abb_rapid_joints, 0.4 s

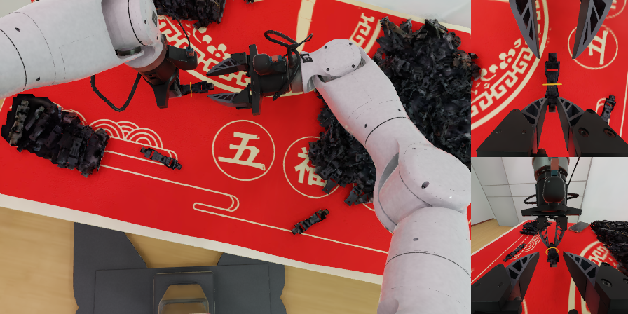R joints -35 -58 9 -40 55 -24 70, 486 -67 95, 0 94 -34, 100 1 1, 46. L joints 1 -75 33 -64 -58 26 -42, 489 14 65, 1 -31 -95, -100 -3 0, 22. Camera 139 -4 851, 25 -13 -96, -3 -99 12
T_ROB_R: MoveAbsJ [-35.1,-58.2,8.8,-40.5,55.3,-23.9,69.7], vmax, fine, tool0;
T_ROB_R: g_MoveTo 46.3;
T_ROB_L: MoveAbsJ [1.1,-74.7,33.4,-63.6,-58.2,25.5,-41.6], vmax, fine, tool0;
T_ROB_L: g_MoveTo 21.9;

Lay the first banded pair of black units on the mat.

T_ROB_R: MoveAbsJ [-35.0,-53.2,8.0,-46.2,54.0,-22.6,68.2], vmax, fine, tool0;
T_ROB_R: g_MoveTo 46.0;
T_ROB_L: MoveAbsJ [0.6,-77.3,35.8,-62.1,-56.6,28.8,-42.7], vmax, fine, tool0;
T_ROB_L: g_MoveTo 8.8;
